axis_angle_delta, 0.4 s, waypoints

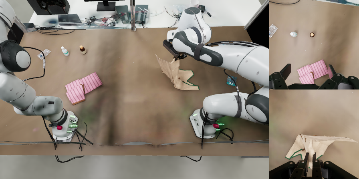R 335 -294 323, 1 -3 -100, 83 55 -1, 11. L 574 470 500, 6 -3 -100, 11 -99 4, 88. Camera -267 -25 1099, 43 1 -90, -1 -100 -2

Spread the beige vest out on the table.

right position: -1.4 4.4 -4.5; rotation: 0.20 0.09 0.98 8.5; gripper: 0.0
left position: 0.0 0.0 0.0
